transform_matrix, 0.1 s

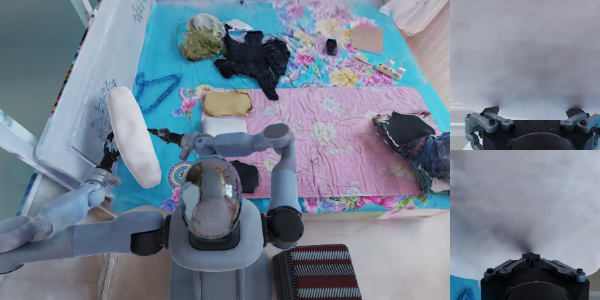R 516 332 262, 36 93 -2, 2 1 100, 0. L 477 461 272, 99 -16 -5, -5 -1 -100, 103. Camera -148 -27 1231, 49 -1 -87, -2 -100 0
right matrix: -0.931 0.022 0.364 0.516 0.364 0.013 0.931 0.332 0.016 1.000 -0.020 0.262; gripper: 0.000
left matrix: -0.161 -0.049 0.986 0.477 -0.987 -0.007 -0.161 0.461 0.015 -0.999 -0.047 0.272; gripper: 0.103

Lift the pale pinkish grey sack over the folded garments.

right matrix: -0.954 0.028 0.298 0.487 0.298 -0.001 0.955 0.349 0.027 1.000 -0.007 0.269
left matrix: -0.188 -0.047 0.981 0.481 -0.981 -0.036 -0.190 0.450 0.045 -0.998 -0.039 0.274
